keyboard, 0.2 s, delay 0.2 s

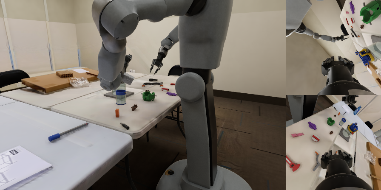R 75 261 1461, -44 75 -50, -88 -48 6, 32. L -73 100 1090, 24 -23 94, -46 83 32, 22. Camera 371, 0 29 96, 100 0 0

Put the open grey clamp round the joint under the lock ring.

R> d15 f9 w16 k4 e6 l3 x1
